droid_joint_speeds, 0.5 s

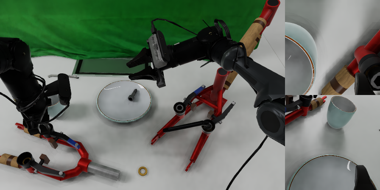R joints 17 143 -127 67 71 -116, 470 53 149, -2 90 -44, 92 19 34, 34. L joints -4 103 -73 -1 66 69, 331 279 78, -4 1 -100, -94 -33 3, 32. Camera 33 40 536, 67 -3 -75, 0 -100 3

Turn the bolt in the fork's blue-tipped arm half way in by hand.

[0.00, 0.00, 0.00, 0.00, 0.00, 0.00, 0.66, -0.01, 0.03, 0.00, 0.04, -0.01, -1.36, 0.74]
